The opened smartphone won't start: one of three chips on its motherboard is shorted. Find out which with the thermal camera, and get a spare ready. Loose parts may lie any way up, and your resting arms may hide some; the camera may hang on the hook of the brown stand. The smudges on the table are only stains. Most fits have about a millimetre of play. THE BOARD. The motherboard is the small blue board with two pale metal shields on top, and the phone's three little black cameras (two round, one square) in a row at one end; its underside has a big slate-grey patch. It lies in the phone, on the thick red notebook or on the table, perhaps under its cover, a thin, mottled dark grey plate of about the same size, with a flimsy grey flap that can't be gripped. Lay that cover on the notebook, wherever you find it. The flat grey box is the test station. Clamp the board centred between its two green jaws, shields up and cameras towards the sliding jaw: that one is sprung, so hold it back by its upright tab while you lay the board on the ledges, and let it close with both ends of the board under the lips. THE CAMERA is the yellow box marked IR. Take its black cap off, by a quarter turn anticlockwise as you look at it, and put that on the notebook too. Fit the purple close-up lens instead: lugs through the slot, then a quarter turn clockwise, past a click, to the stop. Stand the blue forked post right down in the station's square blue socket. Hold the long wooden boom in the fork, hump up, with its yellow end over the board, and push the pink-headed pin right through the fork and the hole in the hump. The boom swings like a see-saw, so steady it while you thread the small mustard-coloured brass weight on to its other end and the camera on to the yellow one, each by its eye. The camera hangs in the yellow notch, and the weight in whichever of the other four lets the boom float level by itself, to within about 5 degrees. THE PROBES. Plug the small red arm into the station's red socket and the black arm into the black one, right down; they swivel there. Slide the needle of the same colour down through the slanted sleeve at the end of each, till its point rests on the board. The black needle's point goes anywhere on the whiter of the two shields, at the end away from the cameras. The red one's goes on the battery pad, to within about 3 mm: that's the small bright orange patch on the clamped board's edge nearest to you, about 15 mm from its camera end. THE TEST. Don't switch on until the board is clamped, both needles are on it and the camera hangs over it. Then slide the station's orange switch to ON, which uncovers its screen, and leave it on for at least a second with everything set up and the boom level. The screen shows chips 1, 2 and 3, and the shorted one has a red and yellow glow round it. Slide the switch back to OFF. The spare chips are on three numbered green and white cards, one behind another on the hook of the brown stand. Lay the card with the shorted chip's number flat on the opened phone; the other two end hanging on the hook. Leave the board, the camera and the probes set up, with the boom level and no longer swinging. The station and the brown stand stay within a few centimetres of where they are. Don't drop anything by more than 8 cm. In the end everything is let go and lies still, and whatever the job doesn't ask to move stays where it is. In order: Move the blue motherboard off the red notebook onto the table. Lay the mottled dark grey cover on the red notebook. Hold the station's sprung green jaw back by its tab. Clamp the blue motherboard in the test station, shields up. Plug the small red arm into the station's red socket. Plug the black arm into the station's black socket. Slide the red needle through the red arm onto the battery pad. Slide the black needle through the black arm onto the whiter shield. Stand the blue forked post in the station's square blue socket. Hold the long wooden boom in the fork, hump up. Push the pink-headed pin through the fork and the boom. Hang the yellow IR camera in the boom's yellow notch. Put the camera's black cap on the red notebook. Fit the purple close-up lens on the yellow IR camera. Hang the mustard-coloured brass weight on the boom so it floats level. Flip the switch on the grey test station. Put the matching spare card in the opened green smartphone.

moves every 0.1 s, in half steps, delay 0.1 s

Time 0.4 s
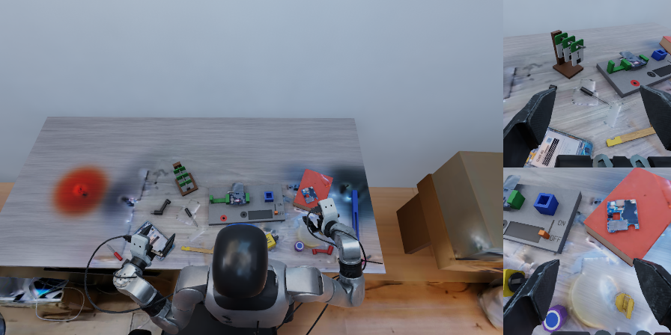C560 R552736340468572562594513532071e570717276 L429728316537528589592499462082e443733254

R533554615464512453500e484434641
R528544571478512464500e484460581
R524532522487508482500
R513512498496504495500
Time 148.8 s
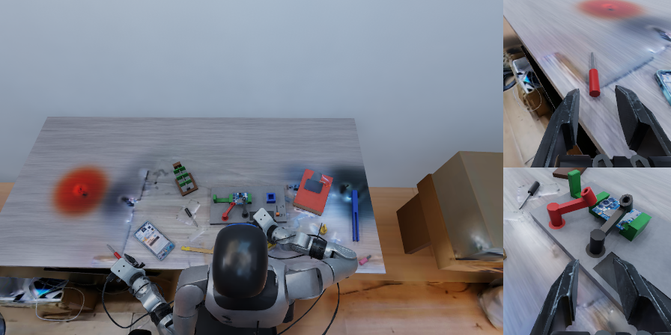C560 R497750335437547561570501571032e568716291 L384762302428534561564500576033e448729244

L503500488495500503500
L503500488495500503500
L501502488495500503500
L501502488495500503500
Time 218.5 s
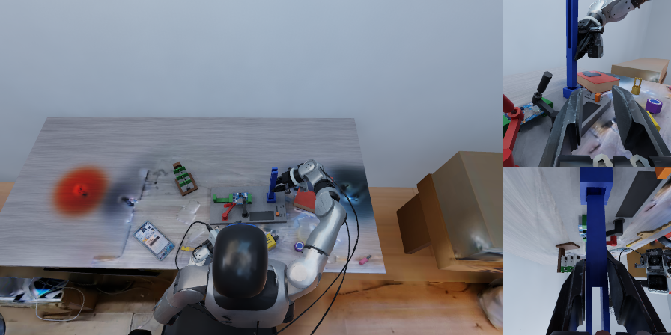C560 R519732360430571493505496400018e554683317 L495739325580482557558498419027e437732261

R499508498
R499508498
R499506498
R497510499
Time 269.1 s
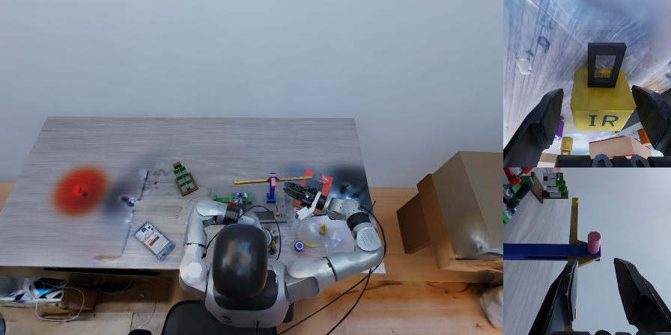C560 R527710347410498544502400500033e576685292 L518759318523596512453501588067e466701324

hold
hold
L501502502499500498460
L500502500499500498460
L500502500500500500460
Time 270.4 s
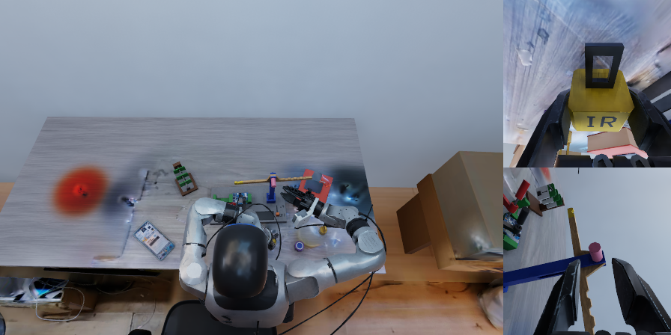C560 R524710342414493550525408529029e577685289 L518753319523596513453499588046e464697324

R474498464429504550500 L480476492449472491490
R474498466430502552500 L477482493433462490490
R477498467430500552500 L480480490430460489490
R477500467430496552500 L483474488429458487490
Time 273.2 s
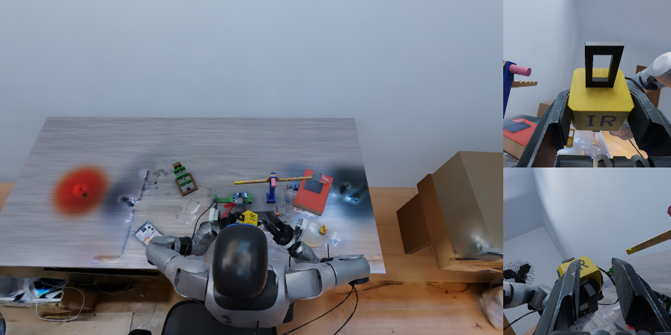C560 R511708322435456562534556576029e574710285 L502713320581443509495478403046e431718301

R496492491500496504500 L485460538446502439490
R496494491 L487464537448508439490e530552470
R496494491 L487466537450510438490e531558454
R495494489 L490470525471508458490
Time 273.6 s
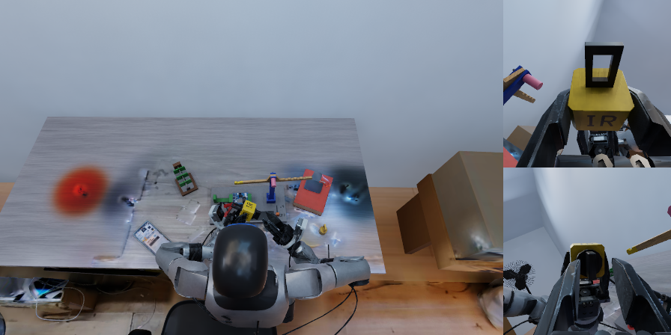C560 R511707322435456562534556576029e574710284 L502706326557424533481449416046e436725298

R494494487 L494476510490504480490
R494494487499494503500 L495486498
R494492487500494504500 L497492495
R495494489500496504500 L499492494
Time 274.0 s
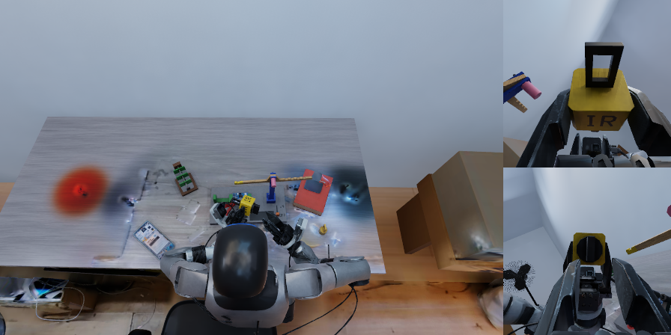C560 R511707322435456562534556576029e574710284 L501703329548421539473445421046e438730294

R496496491 L499492494
R495496489 L499494494
R495494489 L499492494
R495494489 L499492494
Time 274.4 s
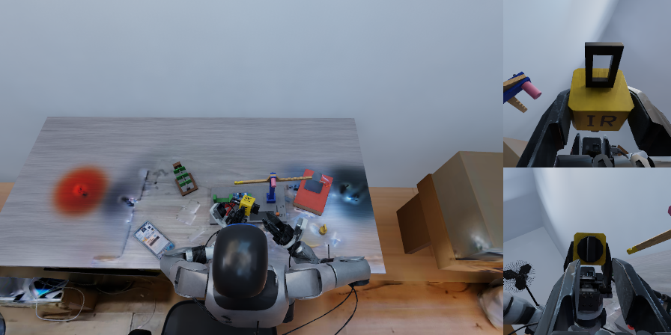C560 R511707322435456562534556576029e574710284 L501703329548421539473444421046e438730294

R495494489 L499492494
R495494489502496504500 L499492494
R495494489502496504500 L499492494
R495494489500496504500 L499494494
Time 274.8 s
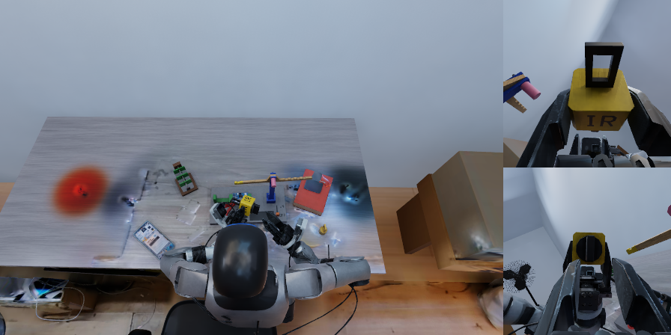C560 R511707322435456562534556576029e574710284 L501703329547421539472445421046e438730294

R495494489500496504500 L500496496
R495494489500496504500
R495494489500496504500
R495494489500494504500
R495494489
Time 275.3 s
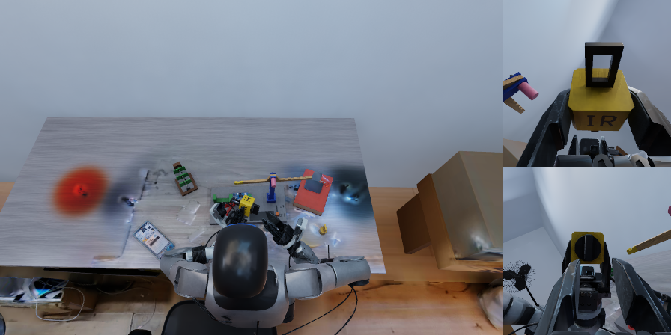C560 R511707322435455561533556576029e574710284 L501703328547421539472445421046e438730294

R497496495
hold
hold
hold
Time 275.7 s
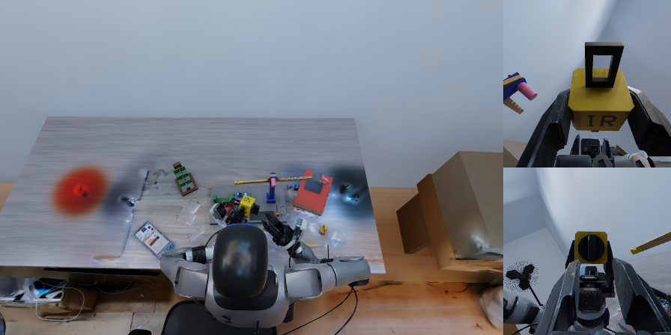C560 R510707321434455560532556576029e574710285 L501702328547420538472445421046e438730294

R491494504
R483488511
R477486513496500502500
R478484510
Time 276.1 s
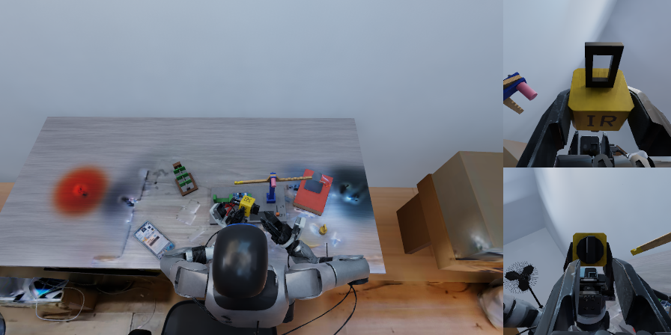C560 R509706323435455561532557576029e574710286 L501702328547420538472445421046e438730294

R482486509
R488490503
R488492503
R487490506500498500500
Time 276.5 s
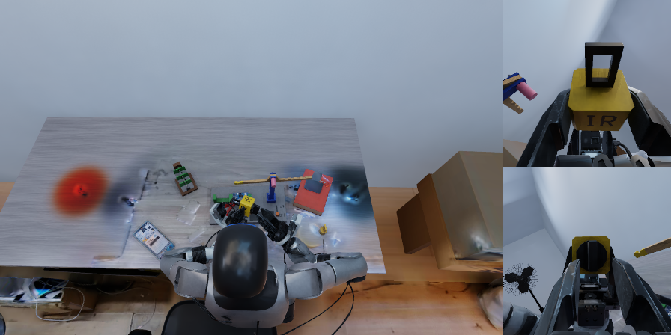C560 R506704324435456562531558575029e573711287 L501702328547420538472445421046e438730294

R486488507
R486488507498498501500
R492492506
R495494503
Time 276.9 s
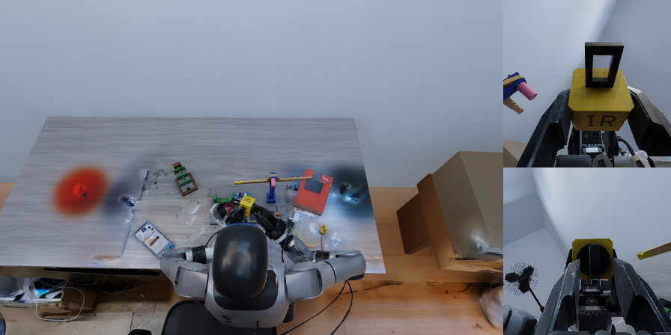C560 R504703326434457561531559575029e572711289 L501702328547420538472445421046e438730294

R499496503
R498496501
R500496500
R500496500501500502471
R500496500501500502471
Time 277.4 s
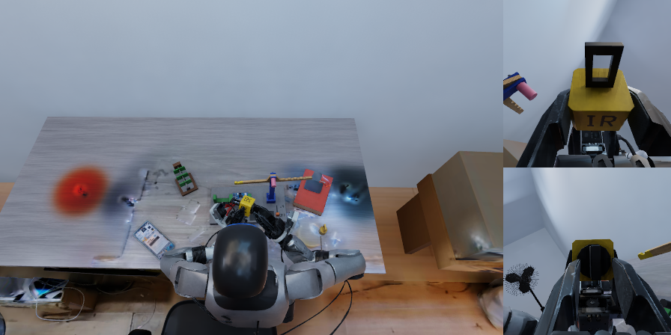C560 R504703326434457562531559574015e572711289 L501702328547420538472445421046e438730294

R500496500501500502486
R501498502501502502492
R501498502501502502492
R501498502501502502492
R501496502
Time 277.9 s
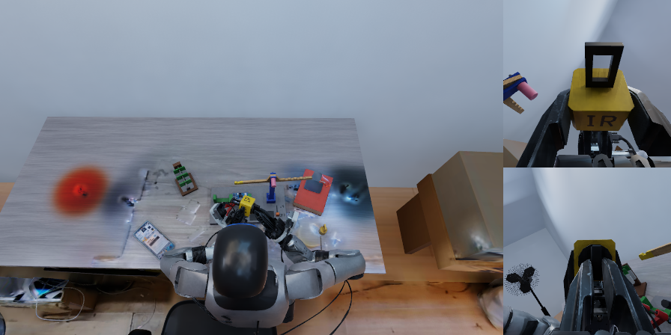C560 R504703326434456561530559575008e572711289 L501702328547421539472445421046e438730294

R501496502
R501498502
hold
R500496500515500495492
R500496500529500486492
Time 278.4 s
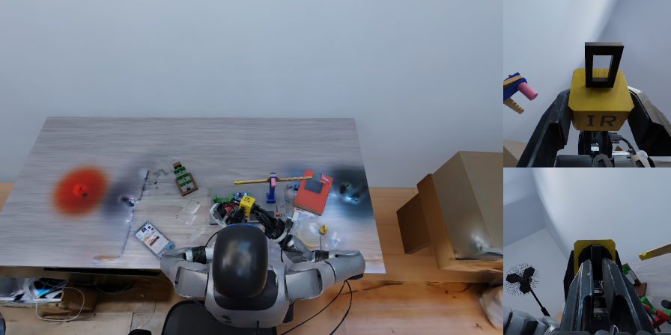C560 R504702325434456560530558576008e572712289 L501702328547420538472446421046e438730294

R500498500539502483492
R502498499542502482492
R500498500543504484492
R501498502542504482492
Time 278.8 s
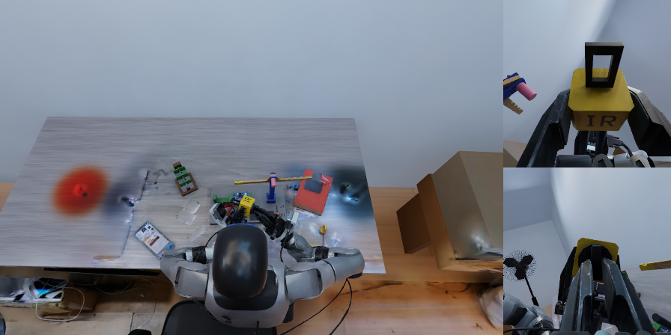C560 R504703325429450550536536586008e571712290 L501702328547420538472446421046e438730294

R501500502542504482492
R501498502544502481492
R501498502545502483492
R501498502543502484492e495506503
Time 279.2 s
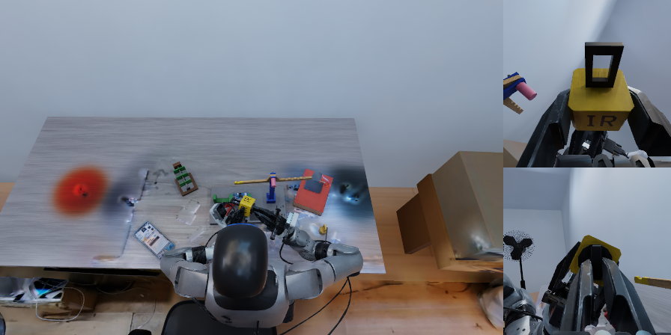C560 R504703325425447539539513591008e571712291 L501702328547420538472446421046e438730294

R501498502543502484492
R501498502543504484492
R499498503545504483492
R501498502545502483492
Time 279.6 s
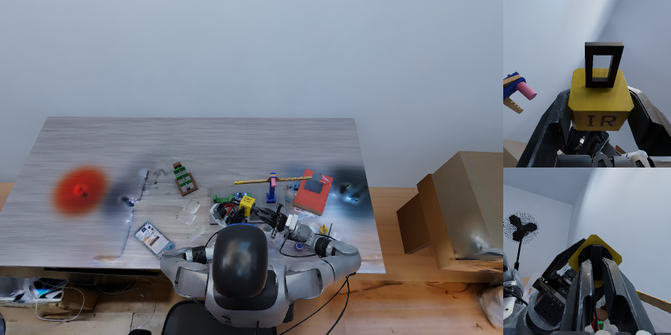C560 R504704324420446527540486591008e570713292 L501702328547420538472445421046e438730294

R501498502544502481492
R501498502542502482492
R500498500543502484492
R501498502543502484492
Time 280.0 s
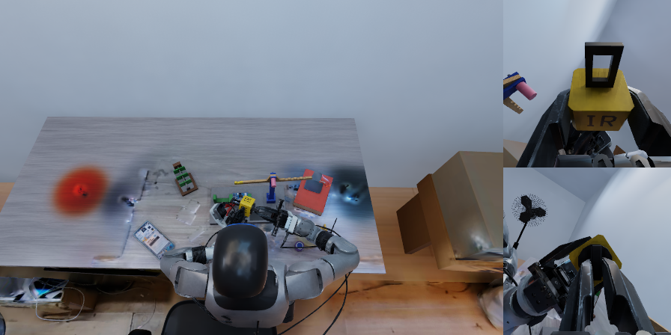C560 R503704324414450513537457582008e569712294 L501702328547420538472445421046e438730294

R501498502545502483492
R501498502545502483492e493508503
R501500502545502483492e493510503
R501498502543502484492
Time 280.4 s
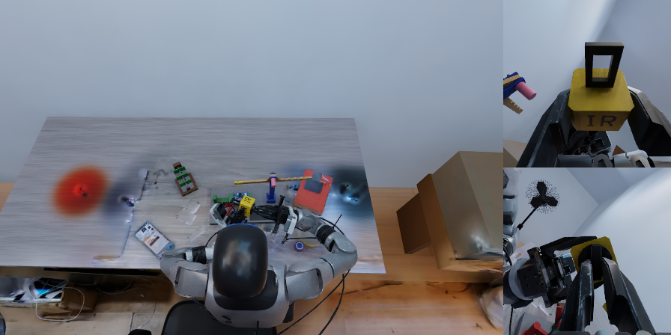C560 R503705324410457502533435568009e568713296 L501702328547420538471446421046e438730294

R501500502544502481492
R501498502544502481492
R501498502530502488492
R501498502515500495492
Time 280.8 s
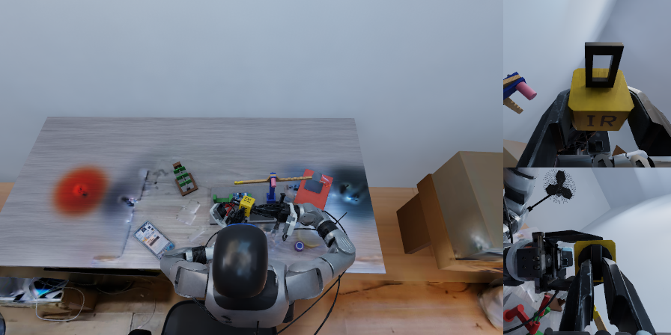C560 R503705325406466495527419553009e567713297 L501702328547420538472446421046e438730294

hold
hold
hold
hold
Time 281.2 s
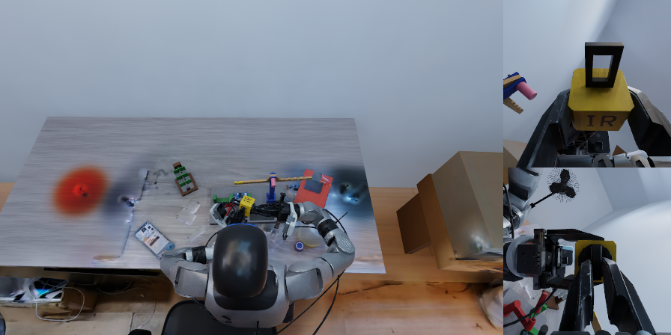C560 R504705325406467494525417550009e567713297 L501702328547420538472445421046e438730294

hold
hold
hold
hold
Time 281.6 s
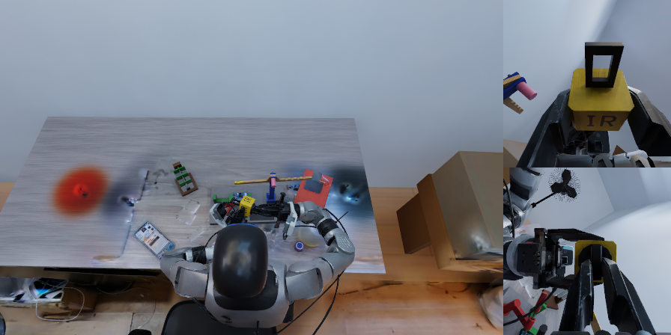C560 R504705325406468493525416549009e567713297 L501702328547420538472445421046e438730294

R501498502495506498492
R501498502490510498492
R500500500492508497492
hold
R503500501
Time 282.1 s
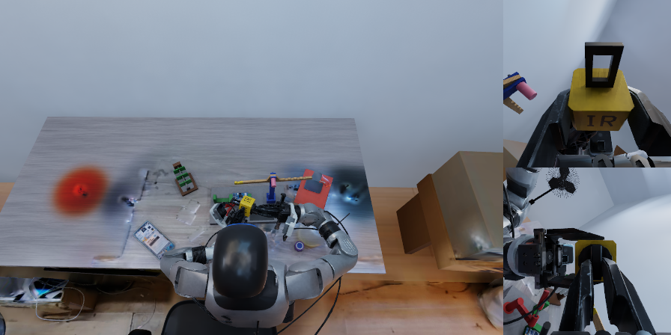C560 R504705325405469497525418551009e568712295 L501702328547420538472446421046e438730294

R504500500
R506500499
R508500498
R508500498
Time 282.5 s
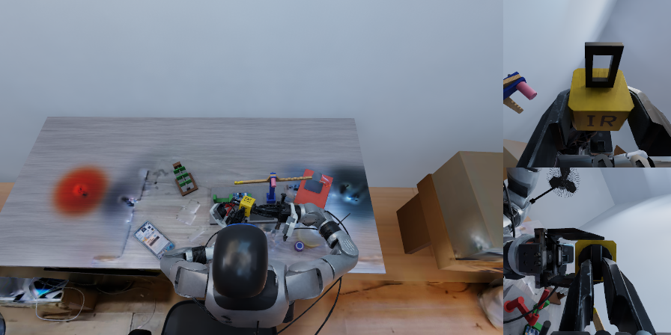C560 R504705324405470497525417551009e569712295 L501702328547421538472445421046e438730294

R510500497
R510500497
R510500497
R510500497
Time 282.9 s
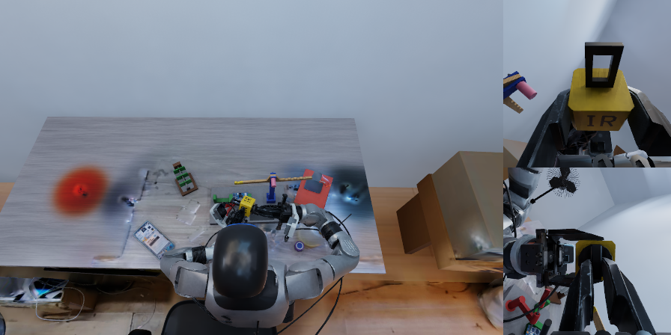C560 R505705324405469497525418551009e569712294 L501702328547421538472445421046e438730294

R510500497
R510498502
R511496504
R509496505
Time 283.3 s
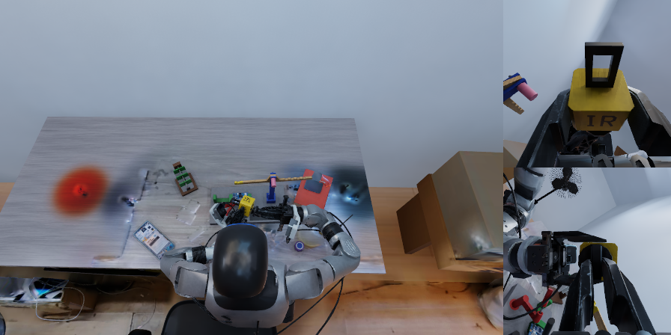C560 R506706323405470496524417550009e570712294 L501702328547420538472445421046e438730294

R507496505e499508494
R505498506e499508494
R504492509497504504492
R503492507
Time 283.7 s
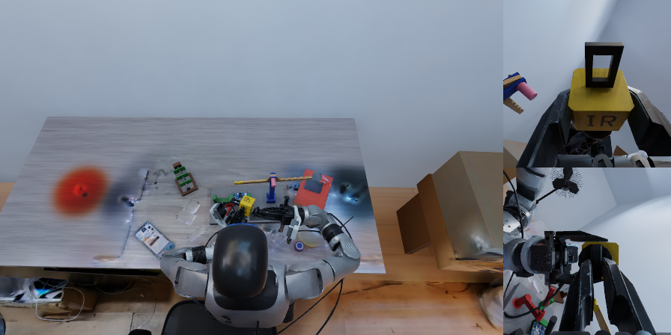C560 R506706322404471496523417551009e570712293 L501702328547420538472445421046e438730294

R503492507
R503494507
R503494507
R503494507
R503494507
R503494507
R503494507
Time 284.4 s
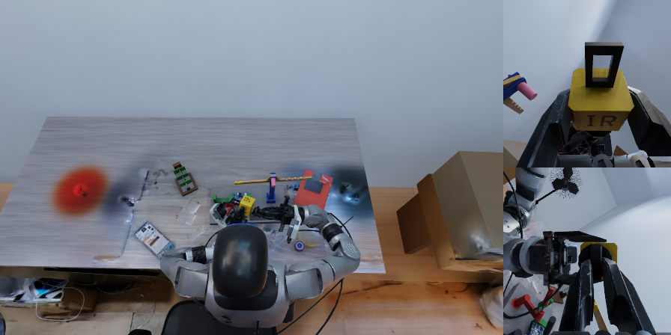C560 R506706323405471496523417551009e570712293 L501702328547420538472445421046e438730294

R503496505
R502498504
R502498504
R502498504
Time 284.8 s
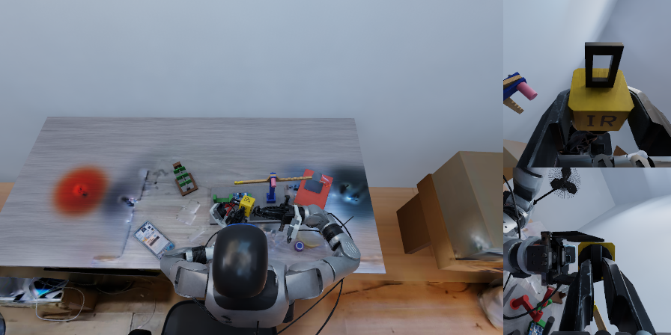C560 R507706323405470497524418551009e570712293 L501702328547420538472445421046e438730294

hold
hold
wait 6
R517500494499502498492
R532498489498506496492
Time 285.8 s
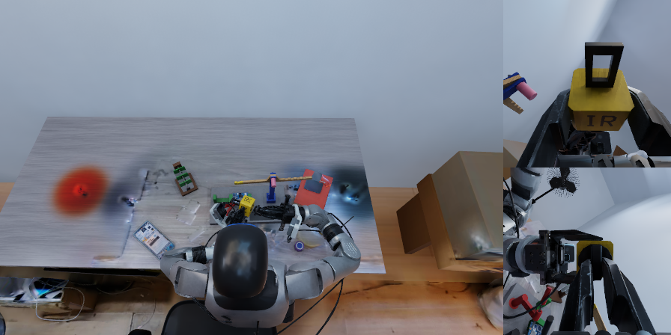C560 R507705323405470498525418551009e571711292 L501702328547420538472445421046e438730294

R549512514476520487492
R555522545456534479492
R560538564440544473492
R563546565436546473492
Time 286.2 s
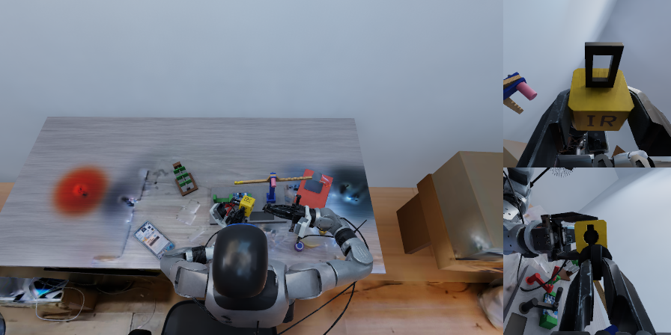C560 R517709328403485520525426563009e576702287 L501702328547420538472445421046e438730294

R567556561434546474492
R571560559434546474492
R574566553433546472492
R577568549435548471492
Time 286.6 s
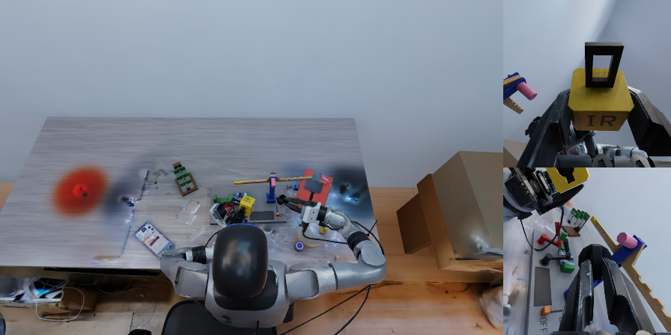C560 R529717339413515547534450580009e579691283 L501702328547420538472445421046e438730294

R581570543435548471492
R583572538434548470492
R585570532434548470492
R586570527434550470492
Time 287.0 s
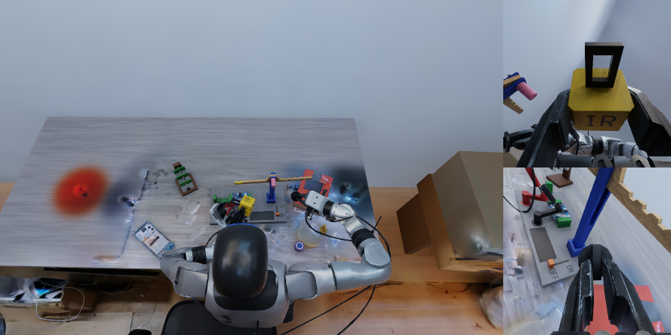C560 R540726346430545556548471583009e579685283 L501702328547420538472445421046e438730294

R589568519432552471492
R589564515432552471492
R591558509432556471492
R593552504434556470492
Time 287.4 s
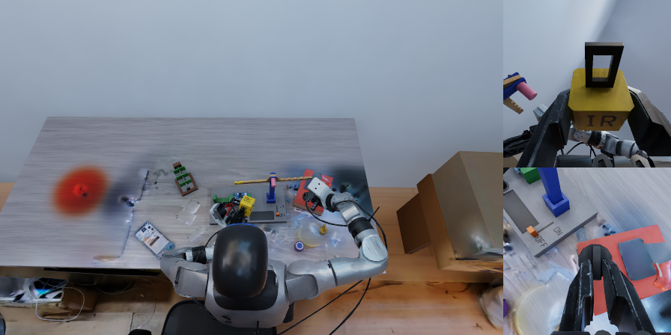C560 R551736351455575548567492574009e578685288 L501702328547420538472445421046e438730294

R572546498456540477492e485526543
R551540495480522485492e494526519
R530530501497510493492
R515518513505504496492
